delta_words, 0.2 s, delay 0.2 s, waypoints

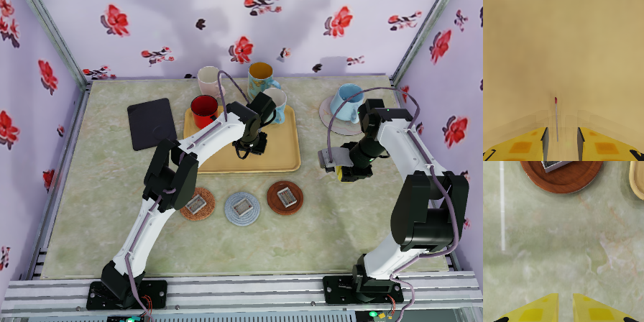R 277 835 446, -26 96 -3, -11 0 99, 9. L 36 913 583, 12 96 25, 96 -5 -28, 21. Camera 955, 0 86 51, 100 0 0

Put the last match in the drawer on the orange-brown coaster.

R near 1 tipaway 0 close 1 L left 3 down 8 away 2 tipnear 1 ccw 2 tipleft 2 open 1
